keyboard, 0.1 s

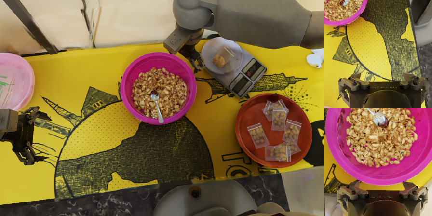R 64 807 399, -2 100 0, -75 -2 66, 102. L -316 706 124, 25 97 4, 3 3 -100, 102. Camera 868, -1 96 29, 100 1 0

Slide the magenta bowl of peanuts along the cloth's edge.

R> a10 s10 k1 q3
